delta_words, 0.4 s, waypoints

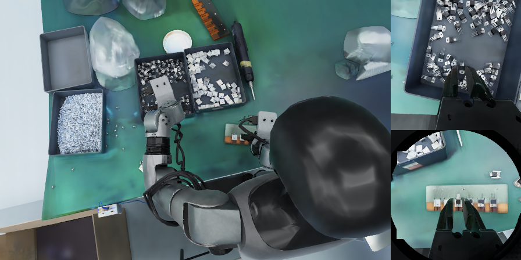R 171 724 183, -6 85 52, 99 13 -10, 15. L -90 739 286, -18 86 47, 94 1 34, 14. Camera 756, 0 96 27, 100 0 0

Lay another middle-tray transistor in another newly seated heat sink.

R right 0 tipaway 0 close 1 L right 1 down 1 near 1 ccw 1 tipright 1 close 12
